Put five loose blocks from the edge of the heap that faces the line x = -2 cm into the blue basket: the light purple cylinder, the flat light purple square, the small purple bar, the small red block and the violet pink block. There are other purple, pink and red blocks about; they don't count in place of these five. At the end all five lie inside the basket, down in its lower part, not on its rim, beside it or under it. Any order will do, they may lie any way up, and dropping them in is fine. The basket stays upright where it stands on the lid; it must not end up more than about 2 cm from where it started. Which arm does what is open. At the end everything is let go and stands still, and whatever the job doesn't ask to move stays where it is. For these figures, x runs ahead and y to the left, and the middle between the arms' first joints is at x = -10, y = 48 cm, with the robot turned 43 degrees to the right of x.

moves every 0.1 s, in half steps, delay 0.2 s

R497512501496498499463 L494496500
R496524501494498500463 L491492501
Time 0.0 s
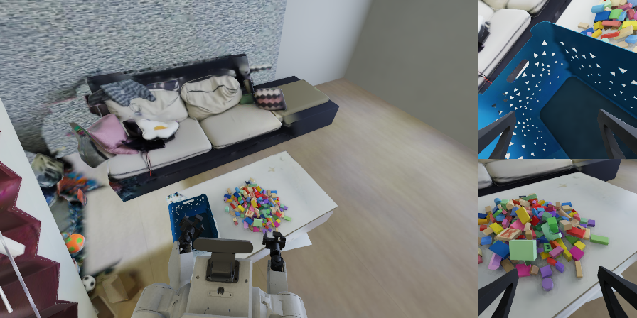C548 R559814373507539592600502492089e540800215 L438791382508560580582541461089e438806241

R493540502481494500475 L479482499
R495546502471488498495e545510524 L473476499e507504517
R495540509470486496500e558514535 L458470500e505504521
R499536510470486494500 L454466503
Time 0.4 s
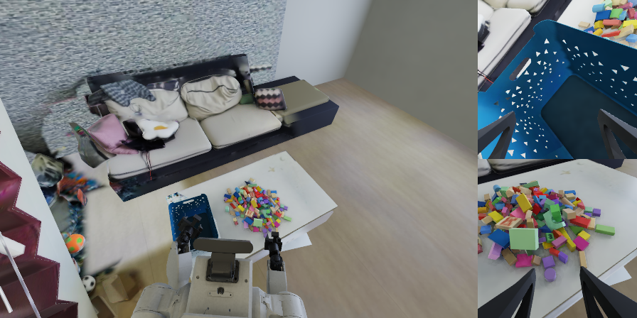C548 R557821372504548588600502495049e542800217 L435790381508560579582541460089e438806241

R496540511470486496500 L459468503
R495542513469486498500 L453470503
R499540516470488496500 L451476502e493504525
R501540515470488496500 L455480501e502504524
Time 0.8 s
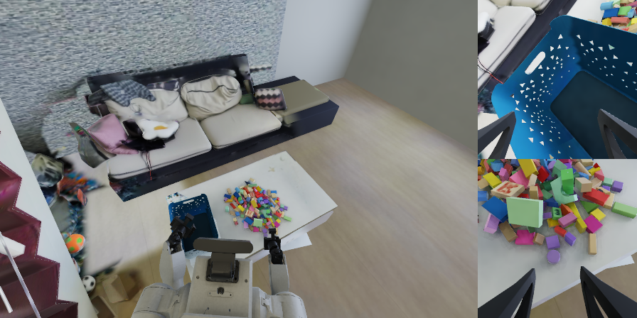C548 R555831373496567574600500505050e552803224 L425785380508560579583540461089e437807244

R501518515482492498500 L477488505
R509528511477490494500e730448575 L486494504
R515540512469488491500e741434600 L484494503
R517544512467488491500e732424614 L480494504
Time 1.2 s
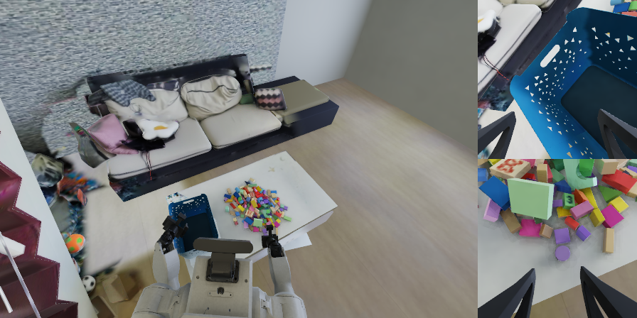C548 R552836376491576565599502511050e566803233 L417783379507560580583541462089e435808247

R516544514471490492500e699428609 L487496506e506502515
R525546513476492490500e669432598 L500498506e513502513
R531544513481496489500e640438584 L500496506
R533536514486498491500e611446572 L498498506
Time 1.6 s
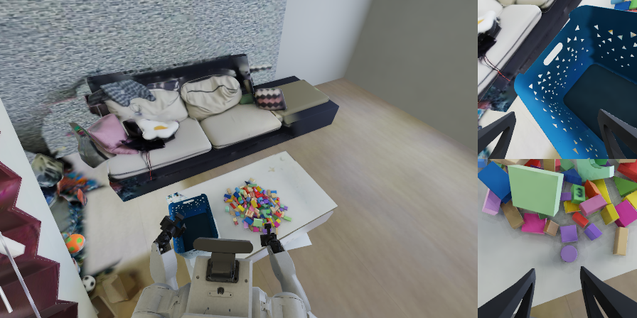C548 R550841377488581557599504515050e586799242 L414782379507560580582541461089e434808247

R530524517492500493500e582456558 L496498505
R527512520498500493500e555468542 L498498506
R517504519 L499498504
R504500514 L501498504
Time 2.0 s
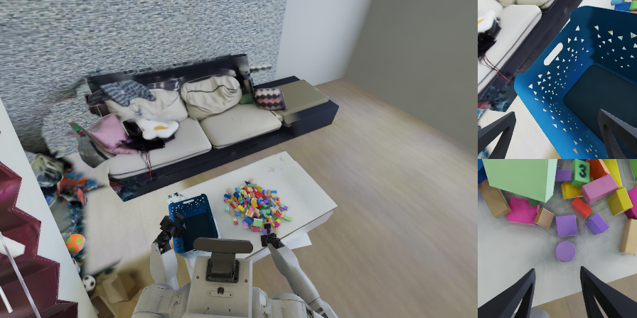C548 R553848378490586549599502517050e602791252 L413782379507560580583541461089e436808248

R496500505e518488515 L501498504
Re517488512 L502498505
R503494503 L502498505
R515488512 L502498505
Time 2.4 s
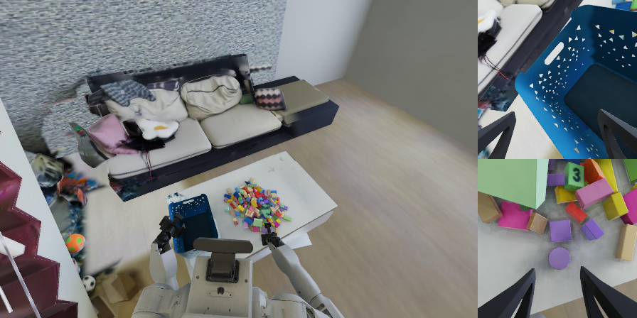C548 R552850379490586549598502517050e606789255 L413782379507560580583541461089e436808248

R506492508
R497498501
hold
hold
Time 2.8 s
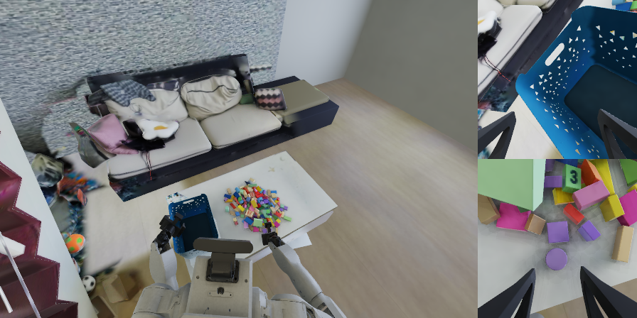C548 R554849380491586550599500517050e607788256 L413782379507560580582541461089e435808249

R498510506
R496518511
R498516512e518488527
R496512511e523482531
R500506513
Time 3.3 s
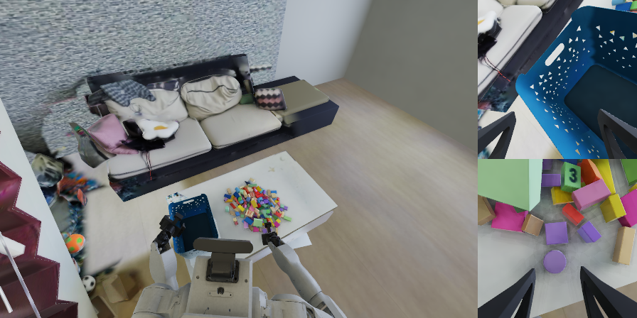C548 R554851381492586550599500517050e607788258 L413782379508560580582541461089e435808249

R516502520
R506506513e516486522
R501510509e519484525
R503510510
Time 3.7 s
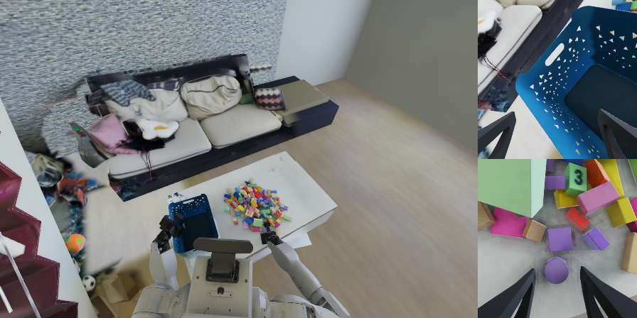C548 R552853383491586550599500517050e609786262 L413782379508560580582541461089e435808249

R513502517
R506500508
R501500503500500500474e513488513
R500500500500500500474e513488511
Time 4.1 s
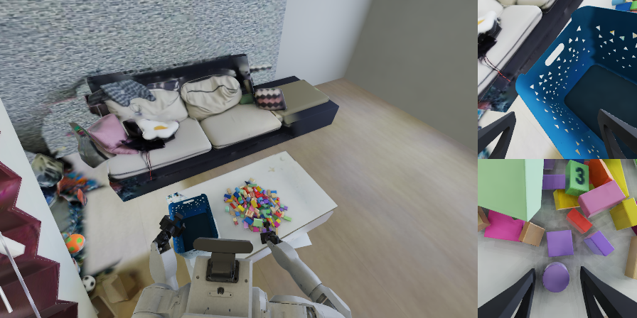C548 R553855384491586550599500517050e611785265 L413782379508560580582541461089e435808249

R506498502500500500484
R510494508
hold
R495504496
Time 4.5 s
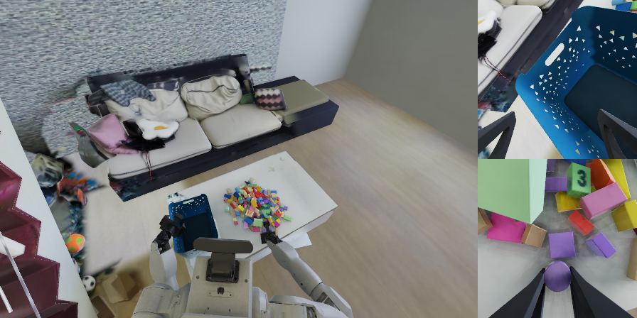C548 R553854384491586551599501517026e612784266 L413782379508560580582541461089e435808249

R499504497
hold
hold
hold
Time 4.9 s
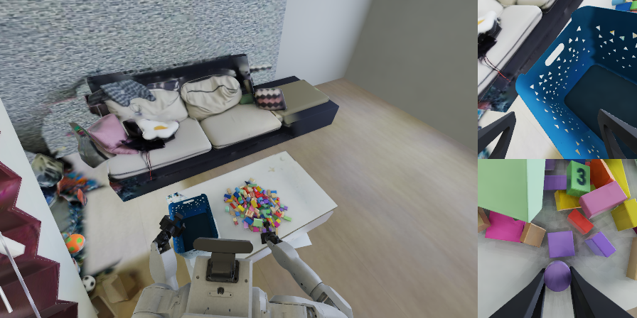C548 R552855384491586550599500517026e613784266 L413782379508560580582541461089e435808249

hold
hold
R498486499500500500473
R500470500500500500473
R496446499500500500474
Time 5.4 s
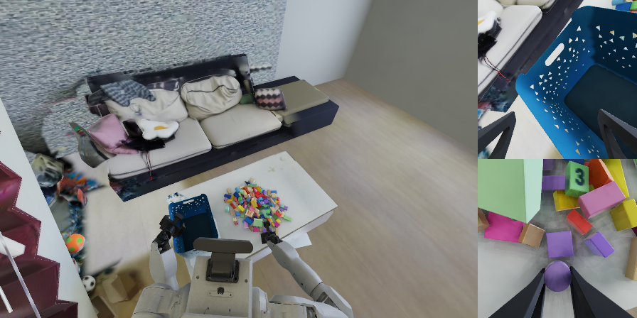C548 R553855384491586550599501517026e613783266 L413782379508560580582541461089e435808249

R496430501e528472512
R480430497502498501490e528472518
R469432498503494499490
R460434499503492499490
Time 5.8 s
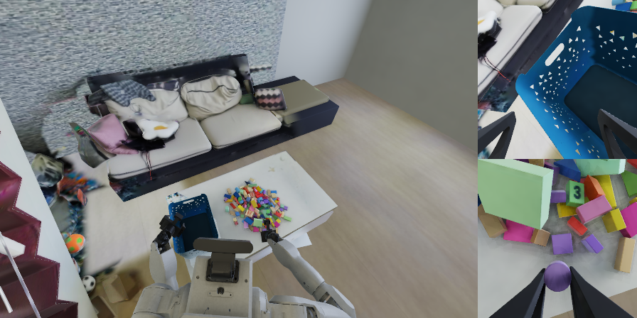C548 R551845383490587549599501516026e615781267 L413782379508560580582541461089e435808249

R445440494503490503490
R439444492503488503490e511484529
R442448491504486501490e517478537
R442442495504484501490
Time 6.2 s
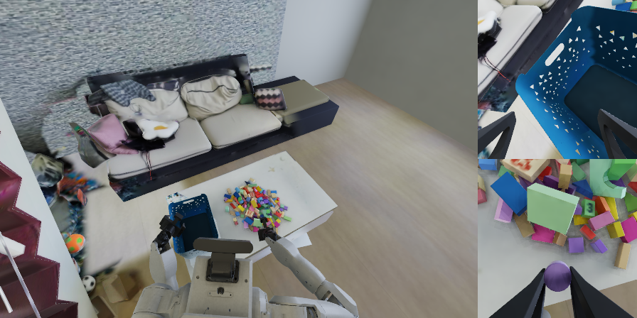C548 R544834382488586550598501522026e617779270 L413782379508560580582541461089e435808249

R456436506507486498490
R446446498504486501490e505484540
R437450491503486503490e508482545
R437448493504484501490
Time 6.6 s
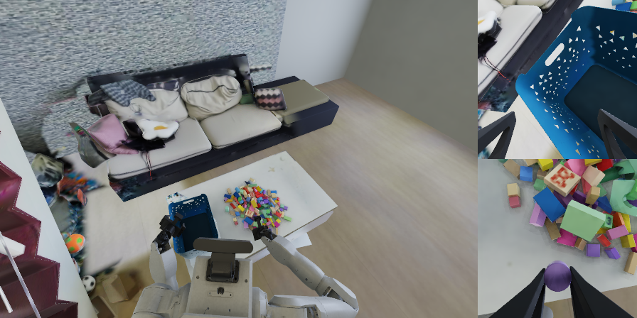C548 R533824380483585550595501531026e619776276 L413782379508560580582541461089e435808249

R448440503508486501490
R441448499506486502490e496488547
R432454489503484503490e496484554
R430450489504484501490
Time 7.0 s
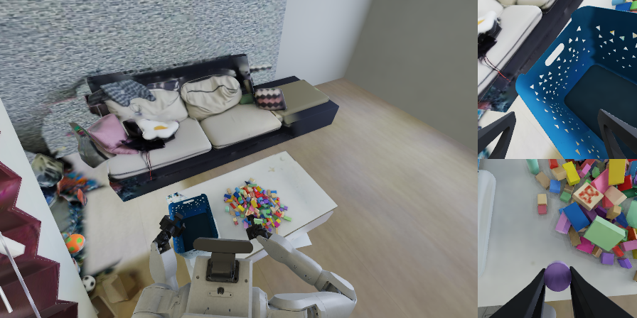C548 R522816378477584549591501540026e619775283 L413782379508560580582541461089e435808249

R437440504508486501490
R433448498506486502490e482492557
R428456488503484503490e487484563
R429452490503482503490e484482564
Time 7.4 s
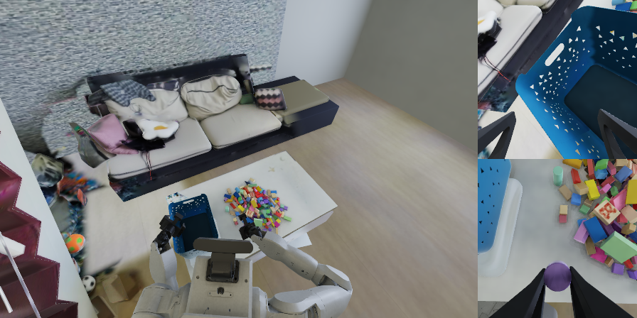C548 R510808376472583548587501549026e616773292 L413782379508560580582541461089e435808249

R435442505508486503490
R432448500508486503490
R423460484503484503490e472488564
R422464480501482503490e474478569
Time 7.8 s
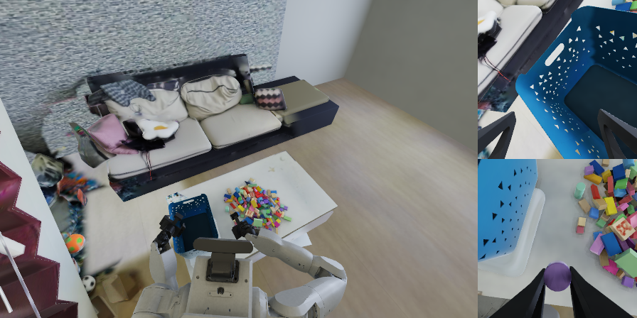C548 R498800375467582547582500558026e613771302 L413782379508560580582541461089e435808249

R426454494506484502490e471472577
R428444505509486503490
R424452495507484504490
R423470484503484503490e457482563
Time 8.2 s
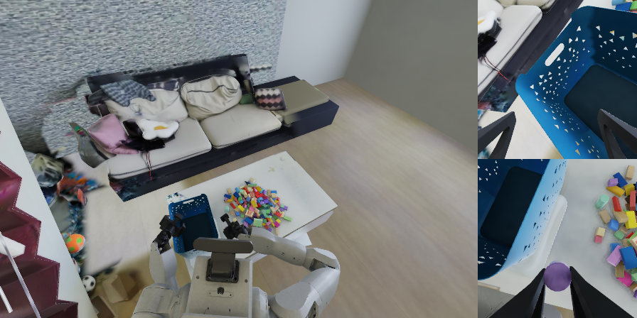C548 R485795371461581543575501566026e608769313 L413782379508560580582541461089e435808249

R424476482502484501490e459470570
R430470495504488501490e456466572
R437462506508494503490
R448476497504494501490
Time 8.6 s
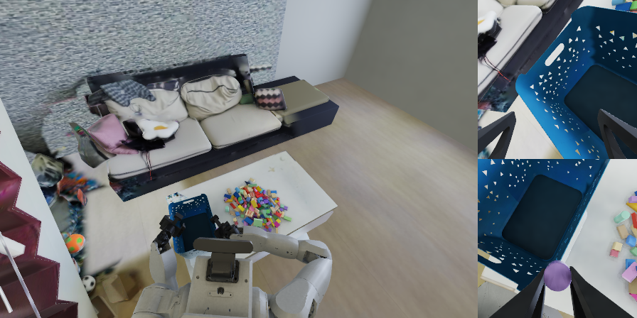C548 R471791366456581539567502574026e600767324 L413782379508560580582541461089e435808249

R456496487e472472543
R465500490e482458547
R472490503
R477482511
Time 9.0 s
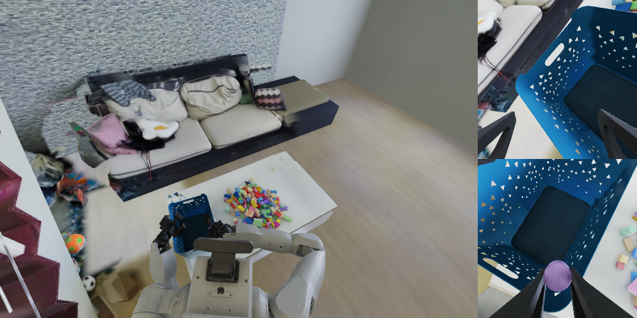C548 R462789365454581538565501576026e593763332 L413782379508560580582541461089e435808249

R477492500e488460534
R479502493e493450540
R483494500e492444542
R483480511
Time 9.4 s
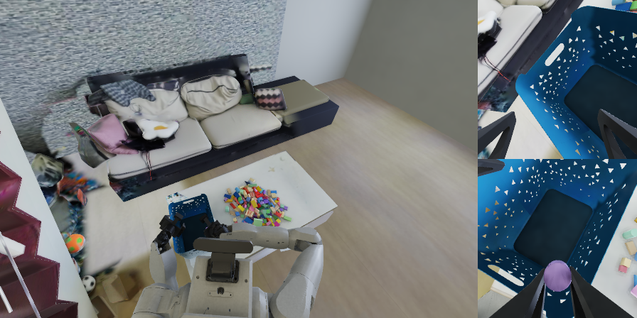C548 R459789365454580538565501576026e591758338 L413782379508560580582541461089e435808249

R486488504504498501515
R489500494499498502515e494462523
R491502495499498502514e497464520
R495492502
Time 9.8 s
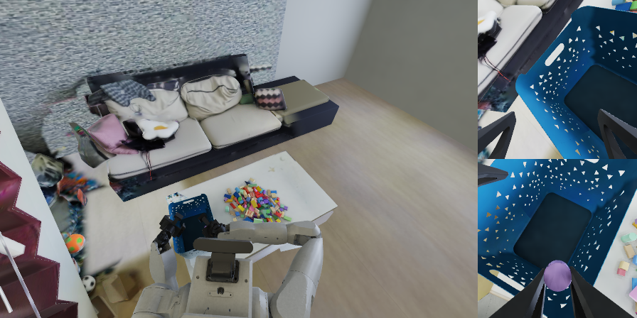C548 R457787366454579540565500576031e590751343 L413782379508560580582541461089e435808249

R494484511
R496496501
R497500497
R497500497
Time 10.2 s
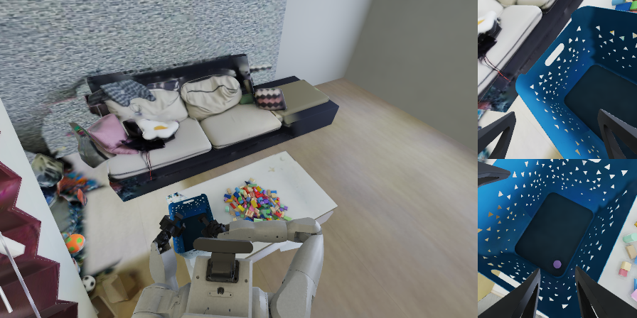C548 R456786366454579540565500576039e590747345 L413782379508560580582541461089e435808249

hold
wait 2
R514500503500500500486
R528502505500500500486
R550506513499502497491
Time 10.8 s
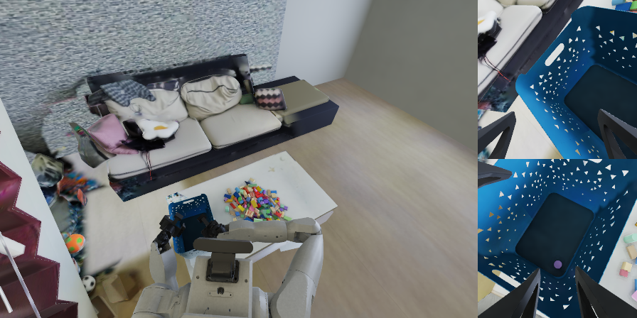C548 R456786366453579539565500576037e591747345 L413782379508560580582541461089e435808249

R573510521e563466477
R579514521498502495500e569464473
R581510524498502493500
R578510527498504493500
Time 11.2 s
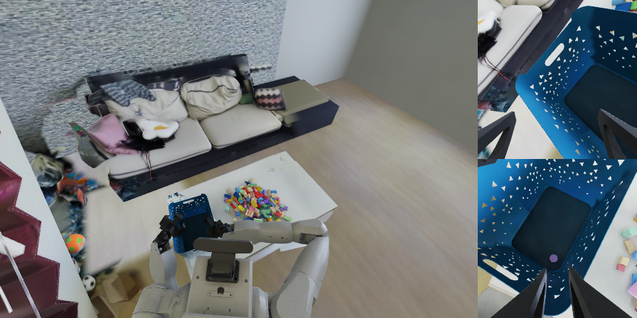C548 R464789366453580537564502577025e598744341 L413782379508560580582541461089e435808249

R576516518496504494500
R578520518496504494500
R578522518496502494500
R578524518496502492500
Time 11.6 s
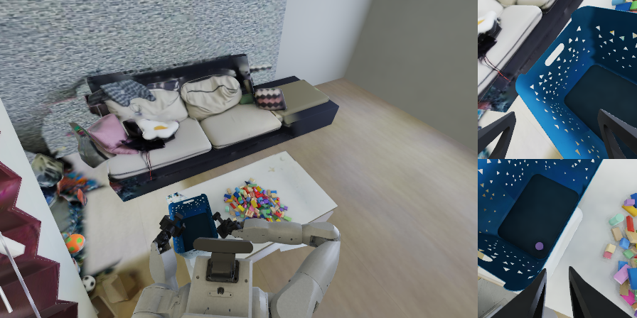C548 R477791370456582536565501576025e609740335 L413782379508560580582541461089e435808249

R576524520496504492500
R576524520496504492500e543496456
R576524520496504494500e542498453
R577530516496504494500
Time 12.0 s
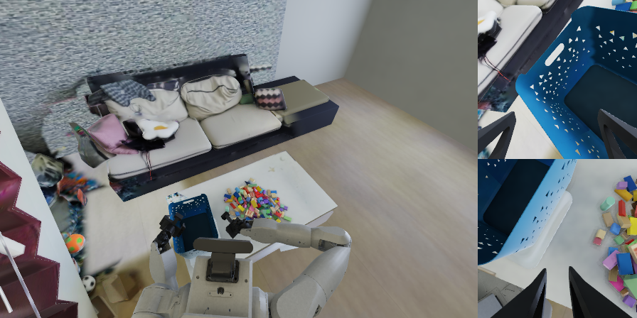C548 R491796372460585534565501576025e617737328 L413782379508560580582541461089e435808249

R578534514494504494500
R575532515494504492500
R574528519496504492500
R573530517496502492500
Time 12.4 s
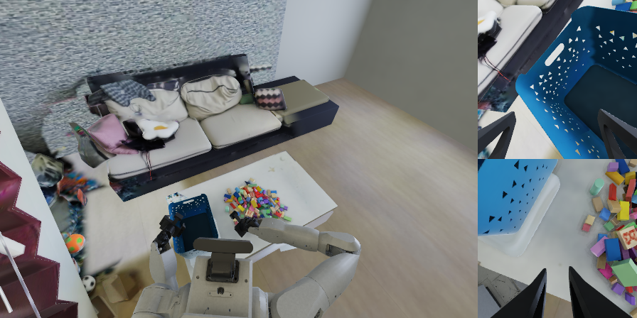C548 R504801375463587531566502575025e624736321 L413782379508560580582541461089e435808249

R574530517496502494500e526500460
R576530520496504494500e524502460
R575534515496506494500
R573538510494504492500
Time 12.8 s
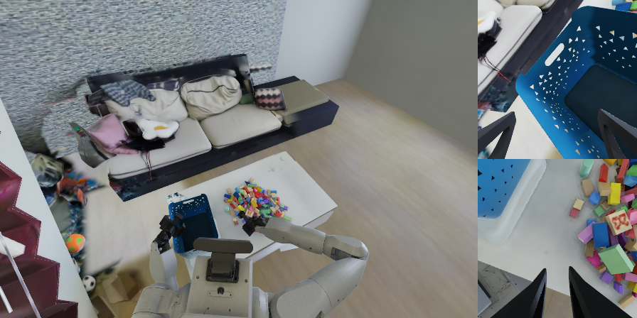C548 R516806378466589529566501575025e629734315 L413782379508560580582541461089e435808249

R570536511494502492500
R571534516496504494500
R570534518496504494500e514504471
R572534518496504492500e512508472
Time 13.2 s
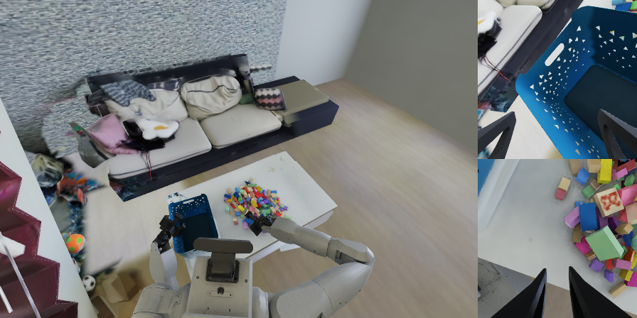C548 R528814380470592526567501574025e632734309 L413782379508560580582541461089e435808249

R569540513494504492500
R568546506492502493500
R566544512494502494500
R566540518496504494500
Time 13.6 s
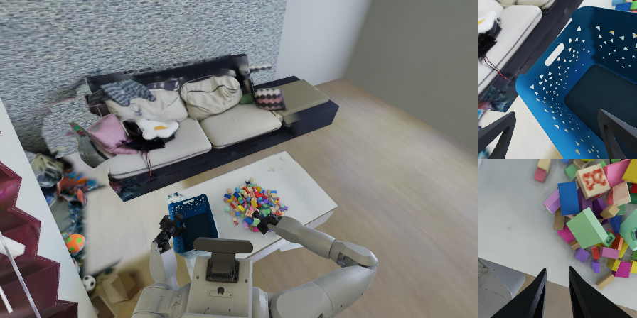C548 R540821383474594523568501573025e634734305 L413782379508560580582541461089e435808249

R563538520498504495500e503514484
R561542519e502520482
R559552512497504497500
R541542497495502496500
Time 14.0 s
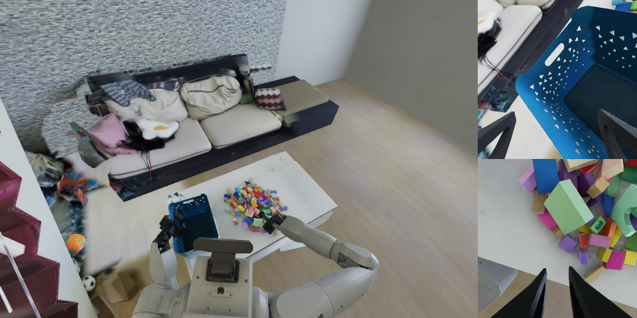C548 R552828387477595521568500573025e635735304 L413782379508560580582541461089e435808249

R530532504
R523526512
R529530514e496520492
R521522507e497520490
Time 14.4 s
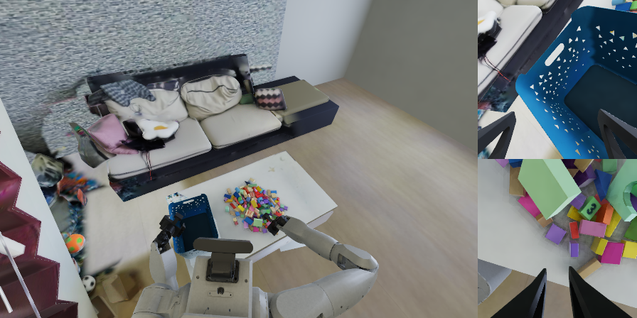C548 R559836387479596520569501572025e635737302 L413782379508560580582541461089e435808249

R510526497
R502526494
R502520505
R502516505
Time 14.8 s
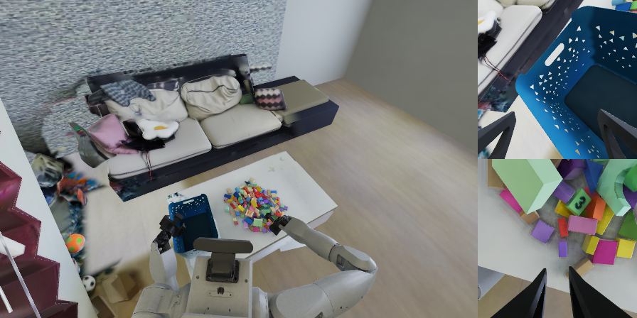C548 R563841389479596520569500572025e634740301 L413782379508560580582541461089e435808249

R504516506
R503516503
R503516503
R503514503e495516496
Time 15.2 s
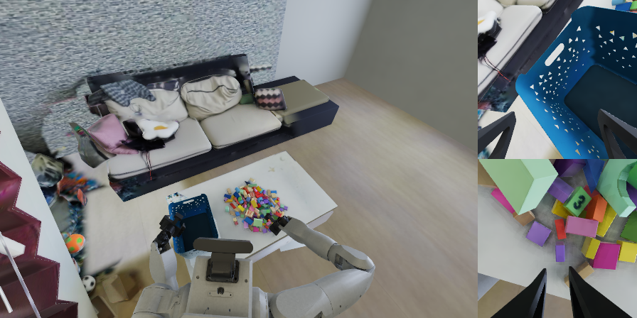C548 R564844390479596520569500572025e633741302 L413782379508560580582541461089e435808249

R504508501e496514494
R501506496
R502504494
hold
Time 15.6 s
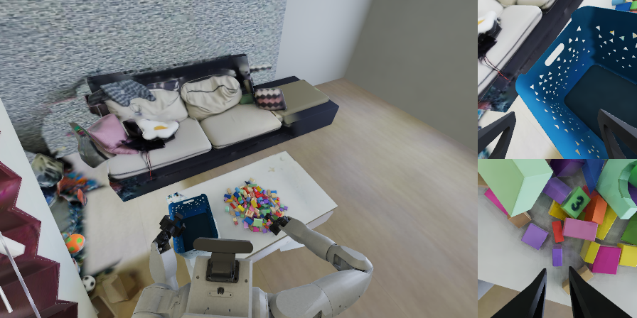C548 R564846391479595521569500572025e632743302 L413782379508560580582541461089e435808249

hold
R497510503
R494520506
R492520504
R491518501
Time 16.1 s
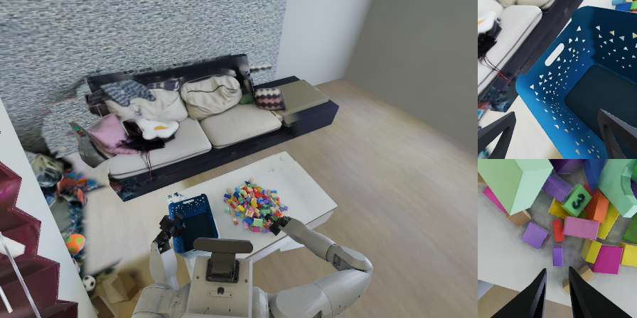C548 R564847391479596520569500572025e632744302 L413782379508560580582541461089e435808249

R495516502
R498516506
R496516505
R496516505
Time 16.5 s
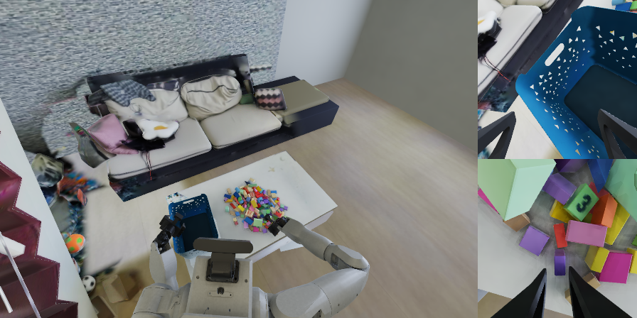C548 R563850391479596520569501572025e630746304 L413782379508560580582541461089e435808249

R497516503
R497510501
R499506502
R501504503
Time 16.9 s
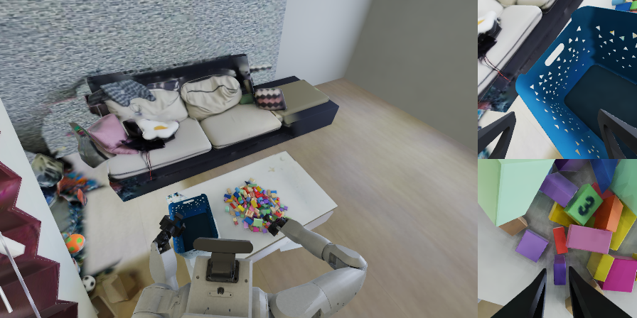C548 R562853391479596520569501572025e629747305 L413782379508560580582541461089e435808249

R501502503501502498485
R500502500501502498485
R497502501500500500491
R498500499
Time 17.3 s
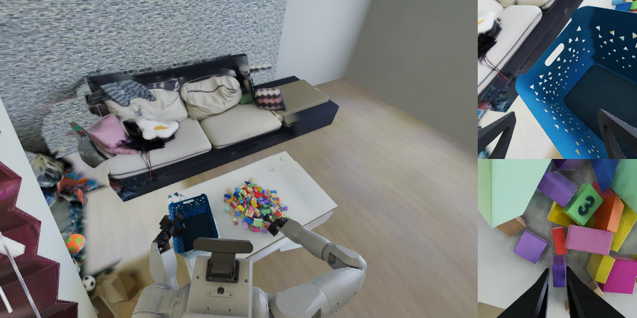C548 R562854392479596520569500572015e629747305 L413782379508560580582541461089e435808249

hold
hold
hold
hold
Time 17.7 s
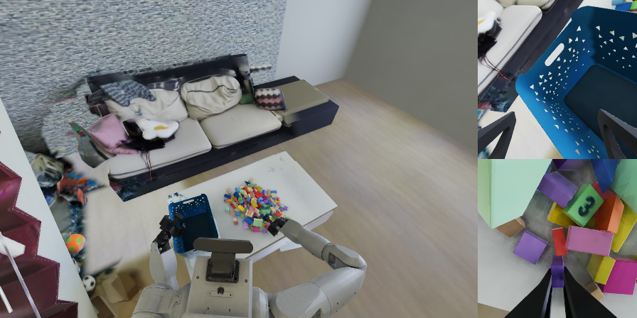C548 R562854392479596520569500572012e629747305 L413782379508560580582541461089e435808249

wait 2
R501486498500500500488
R503472499500500500488
R501450496500500500489
R505432498501502498489
R492428499503502499489
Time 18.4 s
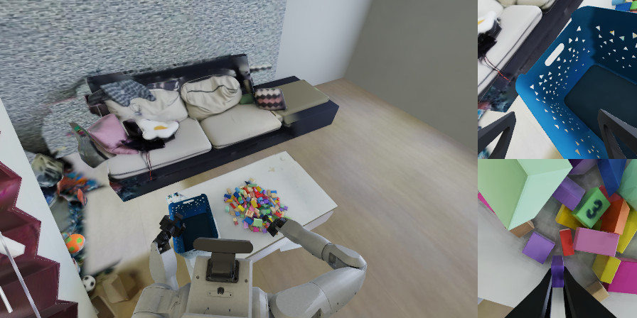C548 R560851391479596519569501573011e629746305 L413782379508560580582541461089e435808249

R475434498
R460444493503500503490
R451448489
R450452491503498503490
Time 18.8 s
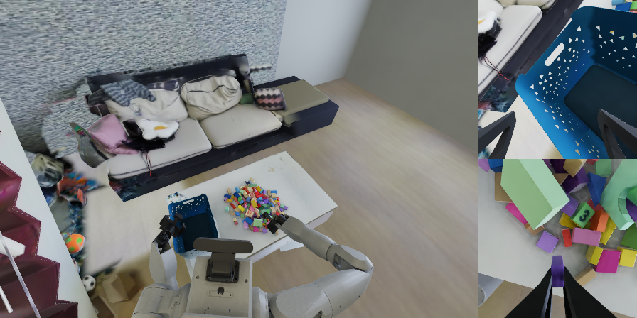C548 R557838390479596520570500572011e632742303 L413782379508560580582541461089e435808249

R448454493505498504490
R446456492505498504490e499484515
R444454491505498504490e498482518
R441452494506498506490
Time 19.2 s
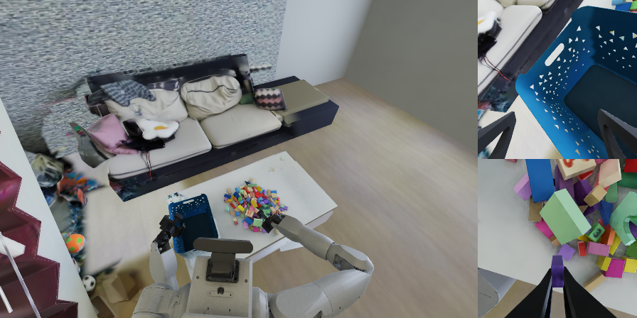C548 R547829388476595522569501572011e632742304 L413782379508560580582541461089e435808249

R438446502508498507490
R441456494507498504490
R438462489505498504490e490488528
R436462489504498506490e489484532
